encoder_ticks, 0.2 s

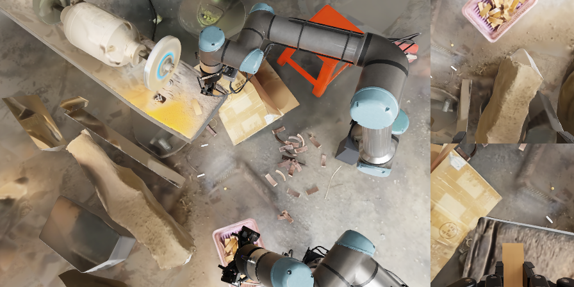R joints 91 -66 76 -99 -86 0, 650 -143 493, -2 8 -100, -1 100 8, 22. L joints 72 -125 112 -102 -83 -16, 376 360 677, 44 0 -90, 0 100 0, 87. Camera 410 376 1716, 11 -26 -96, -92 -40 0
3080,1295,2912,925,1074,2048,22,2870,623,3323,886,1108,1868,87

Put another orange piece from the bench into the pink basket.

3085,1277,2886,969,1074,2054,0,2870,623,3323,886,1108,1868,87
